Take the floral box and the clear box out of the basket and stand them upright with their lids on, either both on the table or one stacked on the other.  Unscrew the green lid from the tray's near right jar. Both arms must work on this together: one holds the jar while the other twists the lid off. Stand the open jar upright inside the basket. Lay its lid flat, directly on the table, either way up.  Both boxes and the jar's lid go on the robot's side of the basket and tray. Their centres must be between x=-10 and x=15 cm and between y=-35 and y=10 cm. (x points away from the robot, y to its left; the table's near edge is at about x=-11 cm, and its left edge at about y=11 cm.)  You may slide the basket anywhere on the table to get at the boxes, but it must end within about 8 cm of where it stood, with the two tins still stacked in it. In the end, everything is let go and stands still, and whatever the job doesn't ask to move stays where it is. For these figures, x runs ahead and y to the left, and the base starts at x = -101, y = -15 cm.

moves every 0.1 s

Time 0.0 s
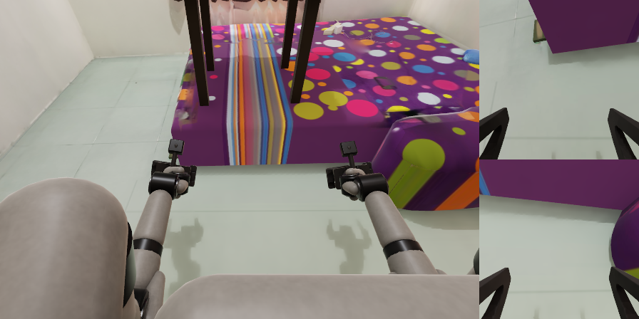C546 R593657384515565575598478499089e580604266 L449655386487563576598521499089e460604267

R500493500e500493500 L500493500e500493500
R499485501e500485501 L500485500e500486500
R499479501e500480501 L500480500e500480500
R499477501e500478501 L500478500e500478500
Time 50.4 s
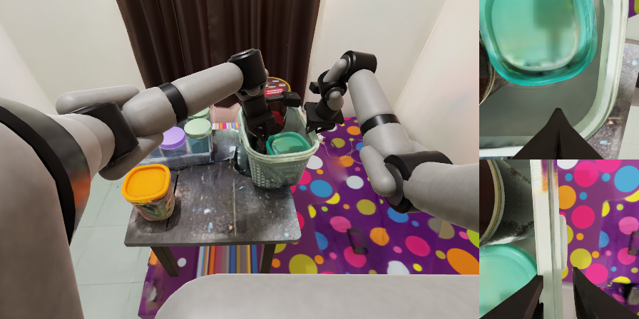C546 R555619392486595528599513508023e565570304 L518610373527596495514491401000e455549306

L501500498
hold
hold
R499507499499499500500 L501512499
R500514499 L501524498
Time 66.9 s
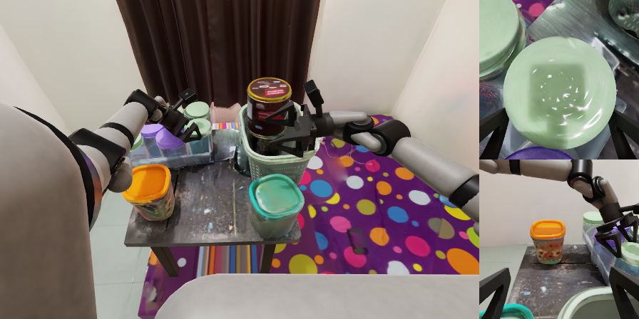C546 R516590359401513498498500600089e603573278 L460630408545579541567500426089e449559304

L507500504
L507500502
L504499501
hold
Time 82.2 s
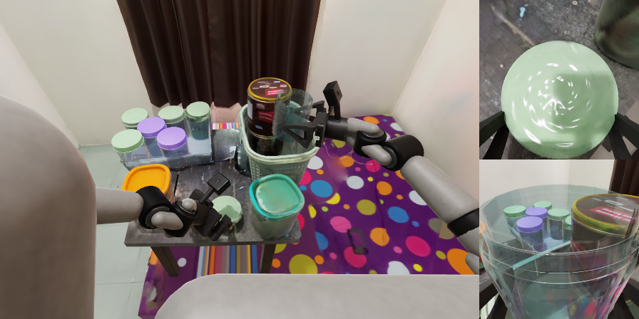C546 R533595378414513550550500587082e601586268 L486647336544580541569498428084e422545279

L500512502
L500509502
L499507502
L499507502
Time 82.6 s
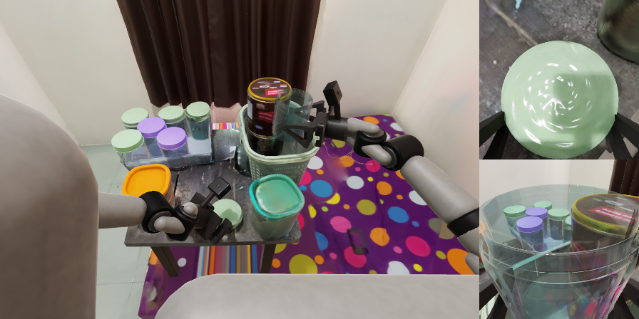C546 R533595378414513550550500587082e601586268 L486651336544580541570498428084e423547280

L499507502
L500508501
L499506502
L499503502502499500514e499506497
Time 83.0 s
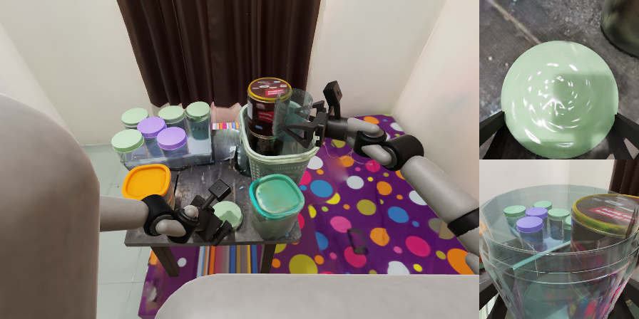C546 R533595378414513550550500587082e601586268 L487653337544580541570499428084e423549280

L499501502502499500507e498505497
L499501499500500500506
L496501498
L496500500
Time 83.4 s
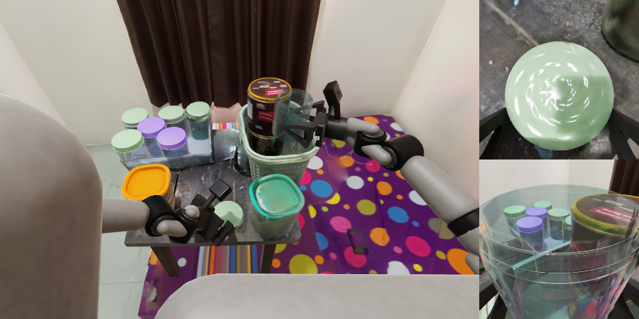C546 R533595378414513550550500587082e601586268 L487653337545579542570499428089e423550280

L497501500
L498501500
L498500500
L497500500
L498500500
L498501500
L498501499
L498500500
L498500500
L498500500
L498500500
L498501499
L498501499
L498500500
hold
L490488497
L481476493
L483458494500501501500
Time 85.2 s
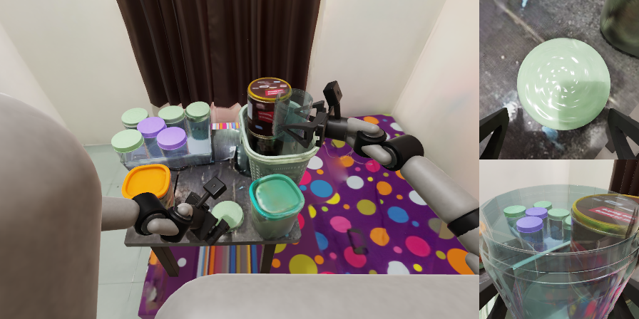C546 R533595378414513550550500587082e601586268 L483647335544579542569499428089e420544277

L490448497500502501500
L498441500500503500500
L498441500500504500500
L498443498500507501500
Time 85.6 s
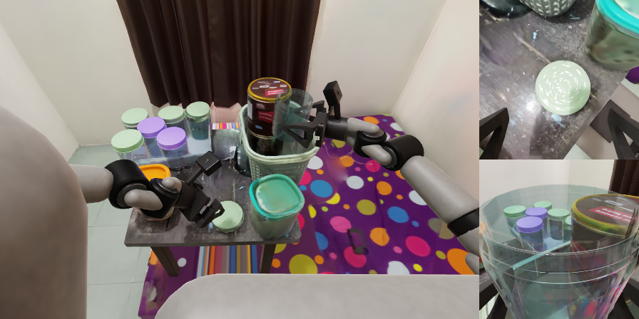C546 R533595378414513550550500587082e601586268 L482624335547579539564500423089e417528269

L498443498500510501500e495465473
L498442498499511501460e497468472
L497441501501511501460
L499441501501511502473
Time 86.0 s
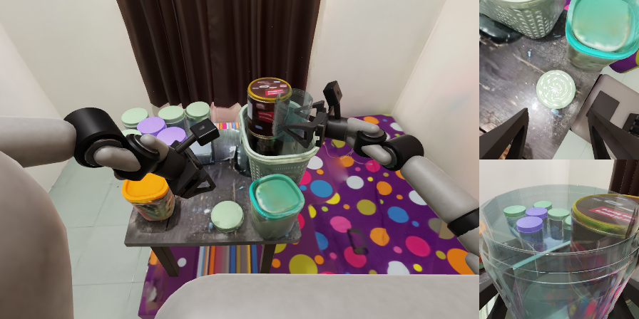C546 R533595378414513550550500587082e601586268 L482601334552580529551499414049e416515260

L501440503501512502493
L510442508501514501500
L517446512501515501500
L527459517501517502500
